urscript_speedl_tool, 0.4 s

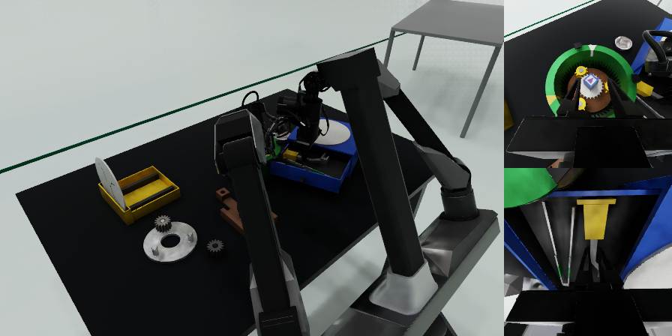R 166 629 922, -2 100 -1, 45 1 89, 10. L 1 566 918, -9 52 85, 100 1 9, 44. Camera 694, 0 59 81, 100 0 0

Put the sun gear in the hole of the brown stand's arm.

speedl(in_tool([-0.001, -0.001, 0.002, 0.00, -0.01, 0.00]), a=5) # right
rq_move(255) # right
speedl(in_tool([-0.003, 0.002, 0.000, 0.00, 0.00, 0.00]), a=5) # left
rq_move(135) # left
